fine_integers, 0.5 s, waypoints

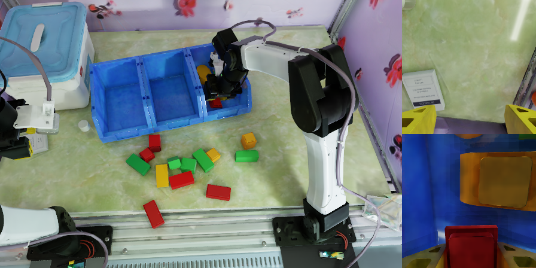R 414 -82 28, 15 31 -94, 19 -94 -28, 31. L 200 371 169, -1 0 -100, -99 -16 1, 51. Camera -106 -15 707, 50 -2 -87, -5 -100 0
41406,-8221,2849,-28199,-2412,-2584,3101,20033,37141,16914,23893,-20273,-115,5125

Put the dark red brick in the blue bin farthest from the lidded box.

40960,-8383,2485,-28319,-2405,-2391,0,20008,37136,16908,23880,-20264,-131,5101
